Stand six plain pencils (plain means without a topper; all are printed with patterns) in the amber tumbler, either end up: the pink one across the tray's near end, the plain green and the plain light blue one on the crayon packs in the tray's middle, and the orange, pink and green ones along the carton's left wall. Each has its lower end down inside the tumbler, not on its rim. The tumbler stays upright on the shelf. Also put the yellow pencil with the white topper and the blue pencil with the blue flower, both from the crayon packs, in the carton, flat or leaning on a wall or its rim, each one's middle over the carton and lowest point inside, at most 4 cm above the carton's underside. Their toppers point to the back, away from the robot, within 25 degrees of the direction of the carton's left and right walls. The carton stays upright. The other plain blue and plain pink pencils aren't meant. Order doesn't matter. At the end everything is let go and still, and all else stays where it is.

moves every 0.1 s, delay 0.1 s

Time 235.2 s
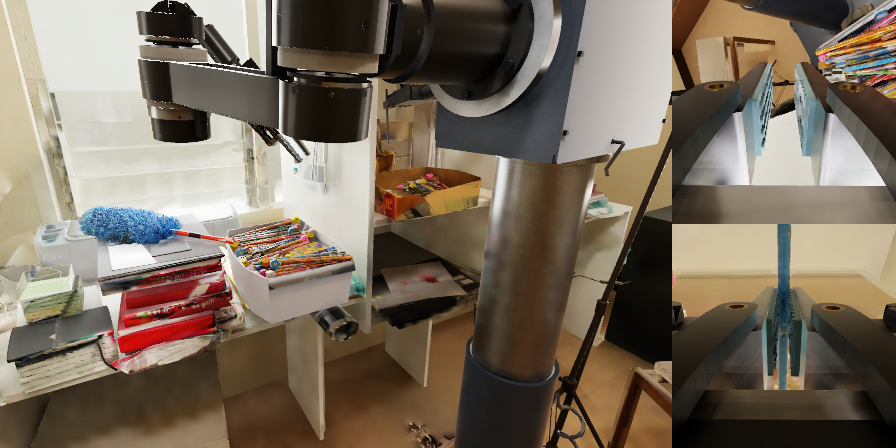C519 R542513582463519591593498538006 L483535454562577484422563501013

hold
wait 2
R500506500
R500511500
R500514499
R500514499
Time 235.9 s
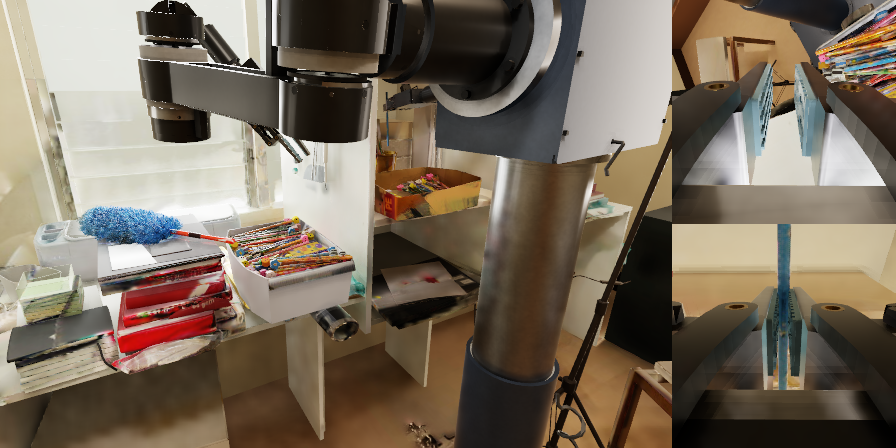C519 R542516582463519591593498538006 L483535454562577484422563501013

R501514500
R501514500
R500514499
R500514499
R501514499
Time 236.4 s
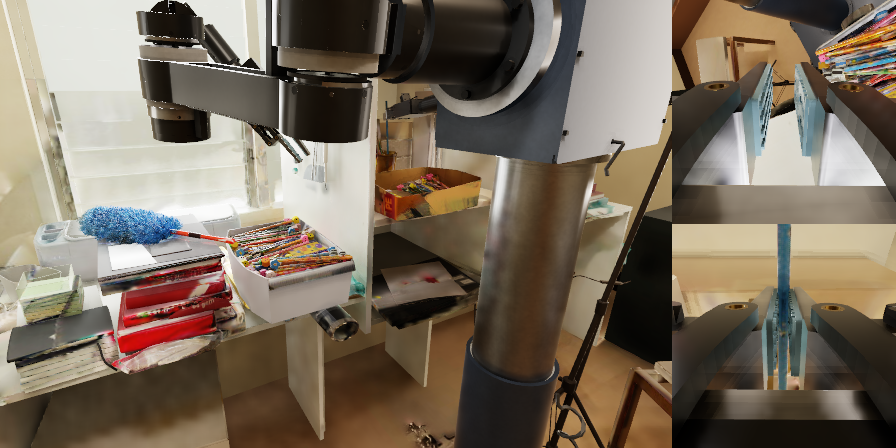C519 R542523581463519591593498538006 L483535454562577484422563501013

R501514499
R500514500
R500514500
R500514499
R500514499
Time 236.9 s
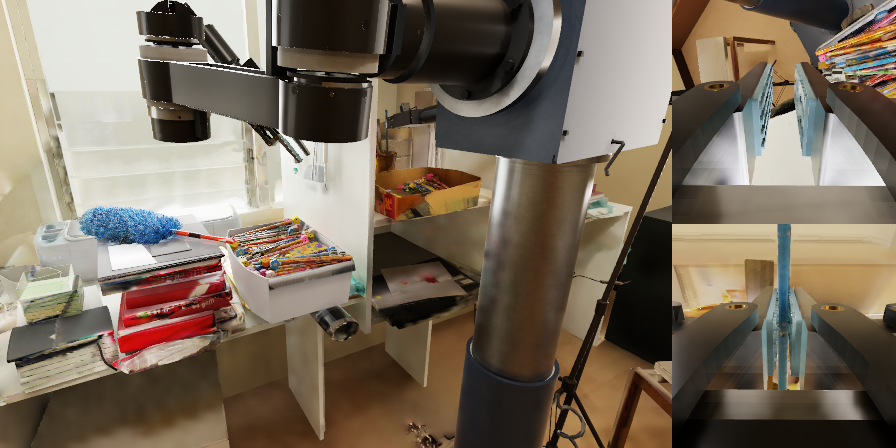C519 R542530581463519591593498538006 L483535454562577484422563501013

R500514499499500499500
R501514499
R501513500
R500513500
R500514499
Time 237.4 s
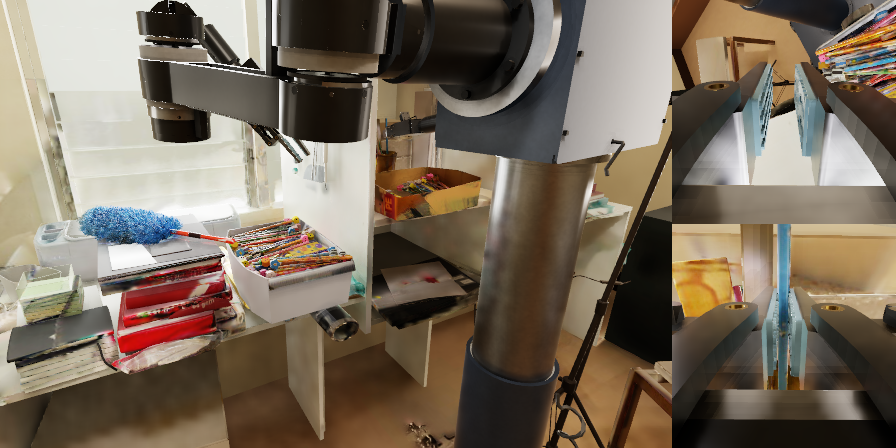C519 R542537581463520591593498538006 L483535454562577484422563501013

R500514499
R500508499
R500503500500499500519
R500500500500499500519
R501500501500500500515
